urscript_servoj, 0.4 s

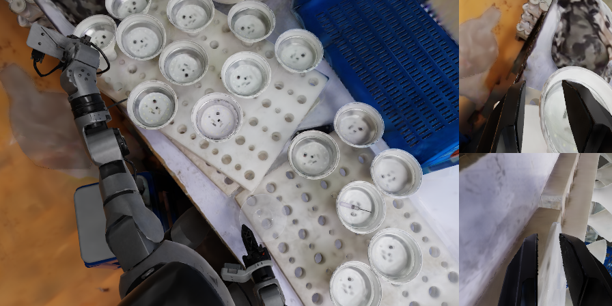R joints -21 -51 76 -21 -59 3 -6, 164 21 7, 30 88 -37, 12 35 93, 18. L joints -27 75 56 57 -61 32 56, 112 613 146, -5 78 -62, 87 34 36, 30. Camera 132 43 849, 15 18 -97, 77 -64 0
servoj([-0.3699, -0.8887, 1.3205, -0.3662, -1.0227, 0.0444, -0.1032]) # right
rq_move(199) # right
servoj([-0.4672, 1.3022, 0.9763, 0.9917, -1.0600, 0.5597, 0.9687]) # left
rq_move(162) # left

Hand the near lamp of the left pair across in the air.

servoj([-0.3794, -0.9337, 1.2905, -0.4411, -0.9892, 0.0467, -0.0945]) # right
rq_move(246) # right
rq_move(157) # left
